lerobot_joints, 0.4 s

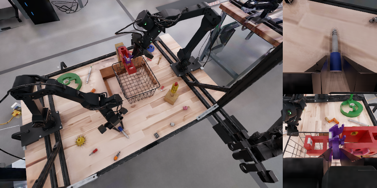R joints -14 70 63 -38 -8 -9, 62 -114 239, 3 70 -71, 100 -4 1, 11. L joints -17 110 54 -5 33 47, -207 110 14, -63 -20 -75, -30 95 -1, 24. Camera -445 102 774, 44 -23 -87, -46 -89 1
{"right_j1.pos": -13.7, "right_j2.pos": 69.7, "right_j3.pos": 63.0, "right_j4.pos": -38.3, "right_j5.pos": -7.6, "right_j6.pos": -8.6, "right_grip.pos": 13, "left_j1.pos": -17.4, "left_j2.pos": 110.5, "left_j3.pos": 53.6, "left_j4.pos": -5.2, "left_j5.pos": 32.8, "left_j6.pos": 47.1, "left_grip.pos": 30}

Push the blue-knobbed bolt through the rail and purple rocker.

{"right_j1.pos": -13.7, "right_j2.pos": 69.7, "right_j3.pos": 62.9, "right_j4.pos": -38.3, "right_j5.pos": -7.6, "right_j6.pos": -8.6, "right_grip.pos": 0, "left_j1.pos": -17.4, "left_j2.pos": 108.3, "left_j3.pos": 54.7, "left_j4.pos": -8.4, "left_j5.pos": 32.9, "left_j6.pos": 47.1, "left_grip.pos": 0}
